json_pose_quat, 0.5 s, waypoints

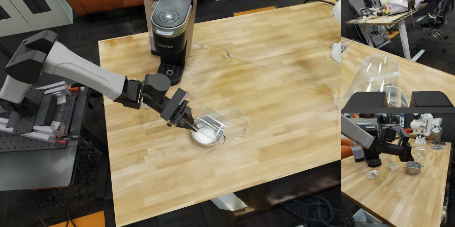R 637 -147 120, 80 -54 -27, -60 -77 -22, 6. Camera 542 -358 664, 3 45 -89, 100 -7 -1
{"arm": {"position": [0.637, -0.147, 0.120], "rotation": [0.108, 0.731, -0.321, 0.593], "gripper": 0.006}}

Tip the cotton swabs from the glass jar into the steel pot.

{"arm": {"position": [0.674, -0.166, 0.140], "rotation": [0.152, 0.630, -0.140, 0.749], "gripper": 0.000}}
